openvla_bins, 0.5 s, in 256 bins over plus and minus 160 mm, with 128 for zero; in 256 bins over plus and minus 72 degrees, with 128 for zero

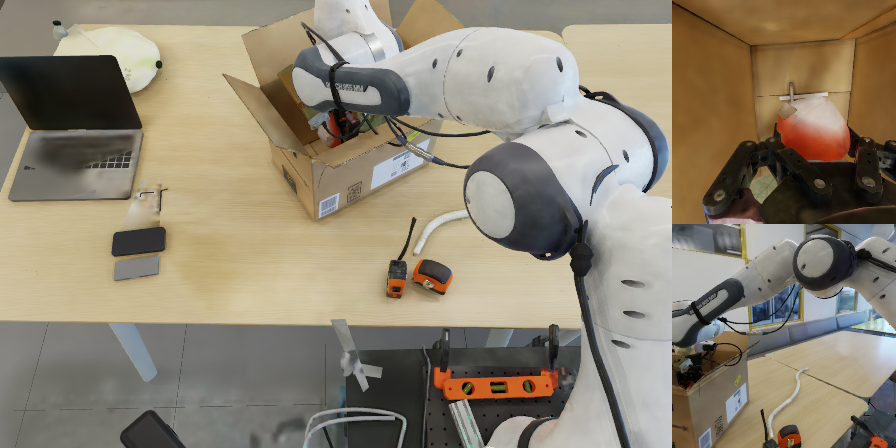R 2 -202 1019, -2 49 87, -48 -77 42, 69. Camera 972, 1 -46 -89

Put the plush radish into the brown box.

126 154 177 125 130 126 84
